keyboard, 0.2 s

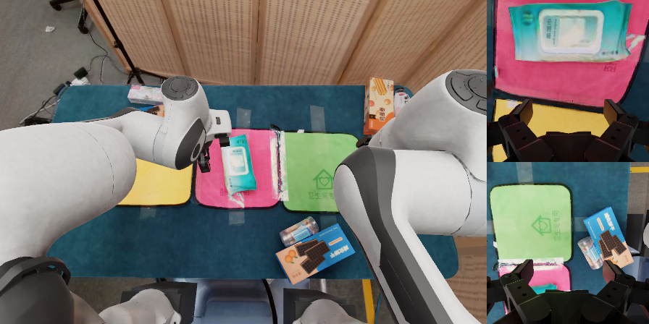R 244 549 168, 2 100 1, -5 1 -100, 85. L -122 735 313, 0 100 0, 16 0 -99, 85. Camera 864, -1 93 37, 100 1 0

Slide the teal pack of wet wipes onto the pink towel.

L> r7 w1
